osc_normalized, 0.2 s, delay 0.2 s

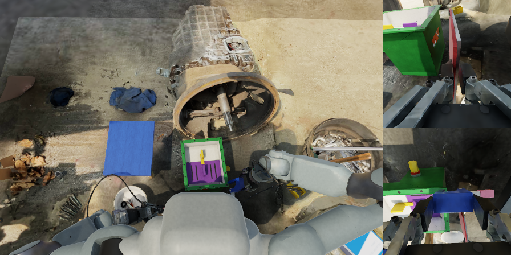R 281 -185 259, -5 30 -95, -99 -12 2, 52. L 186 139 168, 26 -89 -38, -96 -24 -12, 8. Camera 7 17 1583, 38 1 -93, 2 -100 -1

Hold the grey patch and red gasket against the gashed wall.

[0.000, 0.000, 0.000, 0.000, 0.000, 0.000, 0.77, 0.037, -0.054, -0.031, -0.015, 0.021, -0.020, 1.00]
